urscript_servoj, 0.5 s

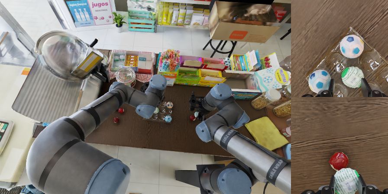R joints -62 -82 -139 -49 90 -50, 358 -298 62, 0 0 -100, 98 -21 0, 37. L joints -118 -107 -111 -52 90 -61, 411 -28 60, 0 0 -100, 55 -84 -1, 45. Camera 67 48 939, 43 -3 -90, -3 -100 2
servoj([-1.0816, -1.4271, -2.4296, -0.8619, 1.5670, -0.8723]) # right
rq_move(147) # right
servoj([-2.0580, -1.8759, -1.9334, -0.9084, 1.5692, -1.0698]) # left
rq_move(123) # left

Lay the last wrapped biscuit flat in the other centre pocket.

servoj([-0.8052, -1.5806, -2.2127, -0.9222, 1.5713, -0.4710]) # right
rq_move(146) # right
servoj([-1.7379, -1.5498, -2.2690, -0.8983, 1.5706, -0.7491]) # left
rq_move(105) # left
